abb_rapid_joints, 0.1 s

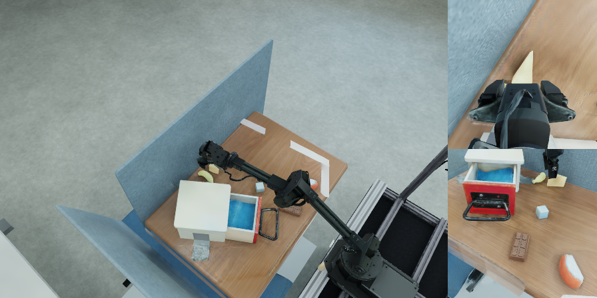R joints 7 58 -54 -14 77 61, 506 25 48, 15 -21 -97, -80 -60 1, 56. Camera 96 428 967, 38 -42 -82, -75 -67 0
MoveAbsJ [6.6,58.1,-54.0,-13.7,76.9,61.1], vmax, fine, tool0;
g_MoveTo 56.0;

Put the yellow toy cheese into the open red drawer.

MoveAbsJ [5.8,59.3,-53.8,-13.8,75.2,61.0], vmax, fine, tool0;
